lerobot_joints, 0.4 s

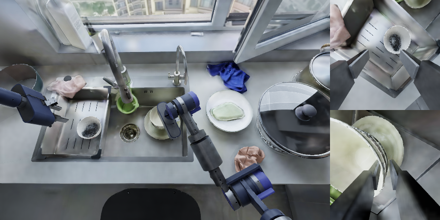R joints 134 -93 -102 -67 7 99 94, 525 -95 122, 17 8 -98, -88 -43 -19, 16. L joints 32 43 -36 -106 -69 90 -12, 516 340 300, 16 -19 -97, -79 -62 -1, 60. Camera 227 -117 965, 42 3 -91, 1 -100 -3
{"right_j1.pos": 133.6, "right_j2.pos": -93.0, "right_j3.pos": -101.9, "right_j4.pos": -67.3, "right_j5.pos": 7.5, "right_j6.pos": 98.8, "right_j7.pos": 93.6, "right_grip.pos": 18, "left_j1.pos": 32.0, "left_j2.pos": 42.6, "left_j3.pos": -36.3, "left_j4.pos": -105.6, "left_j5.pos": -69.4, "left_j6.pos": 90.3, "left_j7.pos": -12.2, "left_grip.pos": 66}

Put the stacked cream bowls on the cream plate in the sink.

{"right_j1.pos": 132.5, "right_j2.pos": -92.9, "right_j3.pos": -102.4, "right_j4.pos": -64.5, "right_j5.pos": 7.5, "right_j6.pos": 94.5, "right_j7.pos": 93.6, "right_grip.pos": 0, "left_j1.pos": 32.2, "left_j2.pos": 42.9, "left_j3.pos": -35.9, "left_j4.pos": -105.5, "left_j5.pos": -69.1, "left_j6.pos": 90.4, "left_j7.pos": -12.3, "left_grip.pos": 66}
